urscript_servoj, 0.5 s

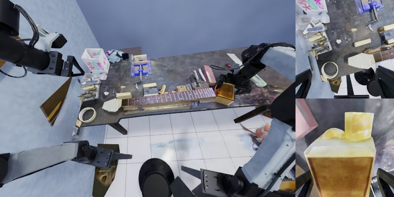R joints -7 132 112 -69 -3 7, 451 -361 58, 3 5 -100, -25 -97 -6, 98. L joints 12 76 97 -85 6 11, 268 351 313, 45 0 -89, 0 -100 0, 98. Camera 46 -13 564, 49 16 -86, 18 -98 -8
servoj([-0.1292, 2.3027, 1.9623, -1.2046, -0.0526, 0.1216]) # right
rq_move(0) # right
servoj([0.2121, 1.3327, 1.6996, -1.4807, 0.0974, 0.1862]) # left
rq_move(0) # left

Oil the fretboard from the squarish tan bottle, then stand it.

servoj([-0.1304, 2.2950, 1.9035, -1.1639, -0.0634, 0.1195]) # right
